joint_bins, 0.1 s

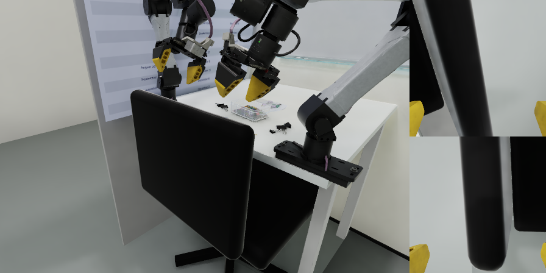R joints 133 50 50 -64 2 46, -131 -159 181, -28 36 -89, 95 -2 -30, 94. L joints -104 74 65 -64 25 -13, -134 69 195, -48 -16 -86, -87 13 47, 94. Camera -556 -500 330, 62 66 -43, 73 -69 0

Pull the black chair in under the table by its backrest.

done
